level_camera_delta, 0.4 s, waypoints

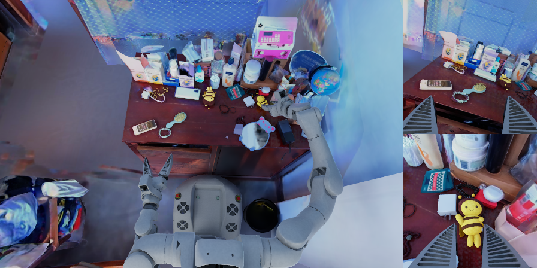R 369 1243 625, -21 82 53, 93 0 37, 45. L -202 1144 292, 3 35 94, 96 -27 7, 119. Camera 1323, 0 94 34, 100 0 0

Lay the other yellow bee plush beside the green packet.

R505503503500497500521 L500500500500500500499
